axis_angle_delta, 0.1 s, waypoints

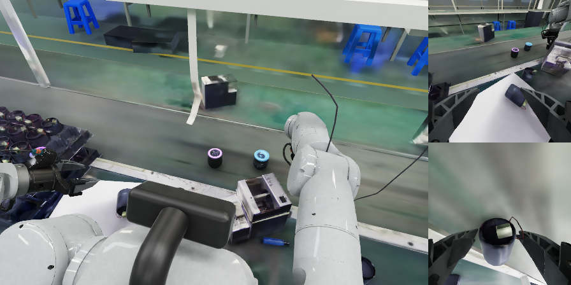R 565 -269 35, -4 -39 -92, 83 -53 19, 78. L 257 403 206, 74 -33 -58, -39 -92 2, 79. Camera -87 -88 774, 70 22 -68, 31 -95 0

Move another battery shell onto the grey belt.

right position: 0.0 -0.2 -0.4; rotation: 0.39 0.83 0.41 0.9; gripper: 2.1
left gripper: 7.9
